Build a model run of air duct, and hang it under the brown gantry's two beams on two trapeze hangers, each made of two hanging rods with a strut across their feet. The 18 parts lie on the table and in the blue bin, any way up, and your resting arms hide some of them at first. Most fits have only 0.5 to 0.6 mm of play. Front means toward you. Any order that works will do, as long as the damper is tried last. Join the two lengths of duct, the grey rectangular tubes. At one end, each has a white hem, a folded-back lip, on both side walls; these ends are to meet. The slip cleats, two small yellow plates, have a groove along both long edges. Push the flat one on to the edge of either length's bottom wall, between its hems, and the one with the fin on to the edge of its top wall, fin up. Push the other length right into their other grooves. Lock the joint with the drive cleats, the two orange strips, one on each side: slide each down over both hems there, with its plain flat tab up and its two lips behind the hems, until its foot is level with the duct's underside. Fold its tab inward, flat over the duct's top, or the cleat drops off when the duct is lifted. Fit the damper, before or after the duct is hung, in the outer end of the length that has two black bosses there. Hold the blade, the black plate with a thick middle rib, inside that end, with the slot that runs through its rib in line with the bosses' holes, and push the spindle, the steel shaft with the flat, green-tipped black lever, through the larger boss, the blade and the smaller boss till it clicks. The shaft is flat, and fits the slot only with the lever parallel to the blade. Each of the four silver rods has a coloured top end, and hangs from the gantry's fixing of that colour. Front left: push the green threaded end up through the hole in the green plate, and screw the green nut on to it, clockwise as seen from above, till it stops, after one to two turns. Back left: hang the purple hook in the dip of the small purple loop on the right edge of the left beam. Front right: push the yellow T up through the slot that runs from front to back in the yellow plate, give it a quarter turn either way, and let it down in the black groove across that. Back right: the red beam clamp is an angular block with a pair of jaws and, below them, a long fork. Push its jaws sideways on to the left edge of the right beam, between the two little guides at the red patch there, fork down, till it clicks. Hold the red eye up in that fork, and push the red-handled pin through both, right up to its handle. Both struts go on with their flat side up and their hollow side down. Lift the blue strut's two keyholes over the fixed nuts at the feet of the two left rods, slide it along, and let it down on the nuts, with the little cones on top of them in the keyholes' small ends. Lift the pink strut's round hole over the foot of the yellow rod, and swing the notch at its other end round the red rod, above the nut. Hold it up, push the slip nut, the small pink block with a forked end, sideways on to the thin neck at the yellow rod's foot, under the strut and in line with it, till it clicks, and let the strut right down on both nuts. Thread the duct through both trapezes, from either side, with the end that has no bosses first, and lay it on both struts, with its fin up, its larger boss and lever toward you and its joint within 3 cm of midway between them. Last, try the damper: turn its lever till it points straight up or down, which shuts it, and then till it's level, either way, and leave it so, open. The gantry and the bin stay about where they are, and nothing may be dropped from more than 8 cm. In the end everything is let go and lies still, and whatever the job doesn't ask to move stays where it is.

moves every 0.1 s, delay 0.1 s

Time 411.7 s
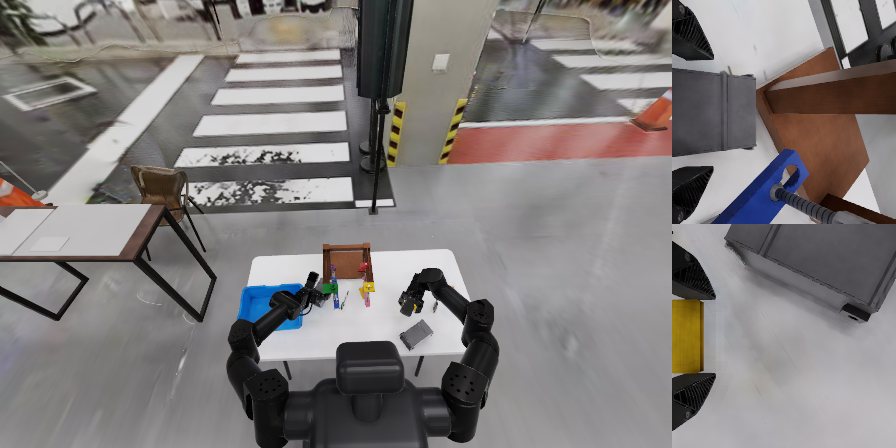C549 R583838393500600500414500552066e610734327 L475835422534570562588500452090e419746317

L501513504
L500510502
L500508502
L500507502
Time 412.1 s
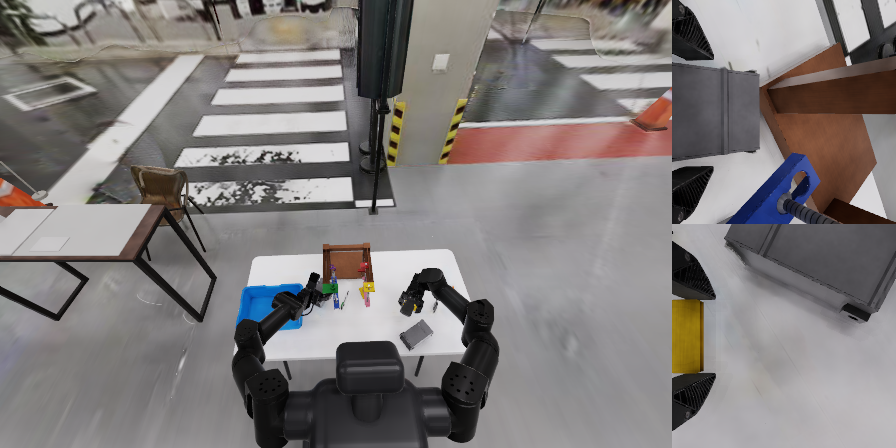C549 R583838393500600500414500552066e610734327 L476839423534570562588500452090e423748318

L502507502
L501507502
L501507502500499501493
L500507502500499501493
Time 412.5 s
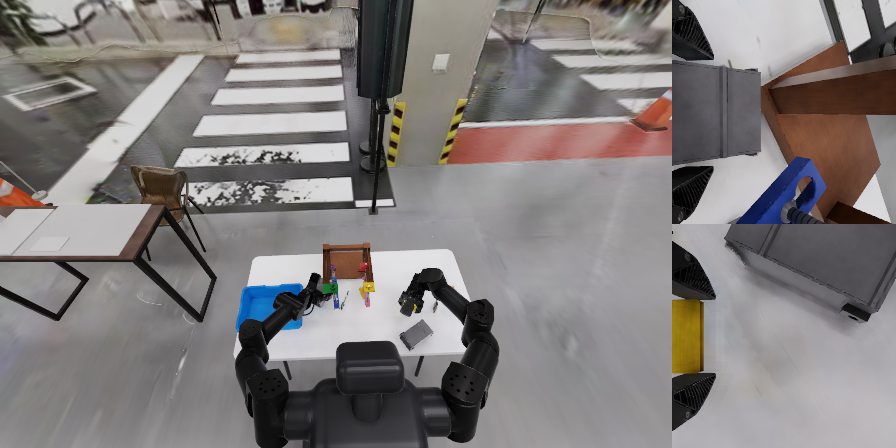C549 R583838393500600500414500552066e610734327 L476842425533571563588501453089e426749319

L501504500500500500487
L499502500500500500490
L499501500500500500494
hold
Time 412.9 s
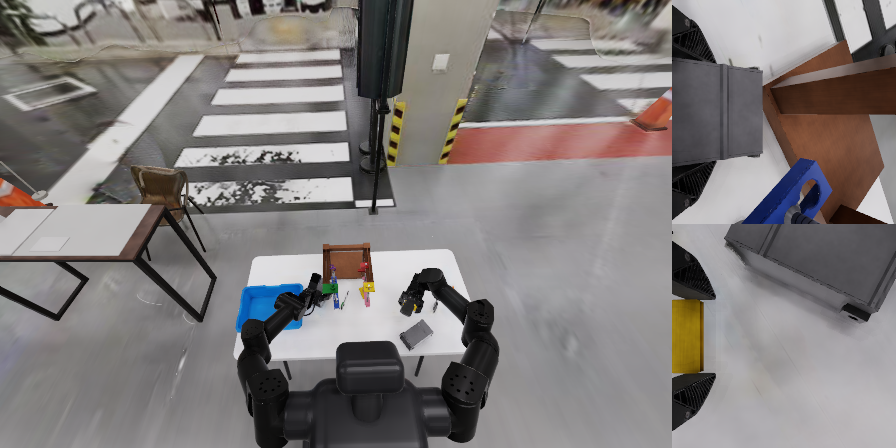C549 R583838393500600500414500552066e610734327 L476843425533571562588501453076e427749320

hold
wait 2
L501500499500500500495
L500500499500500500495
L500500500500500500495
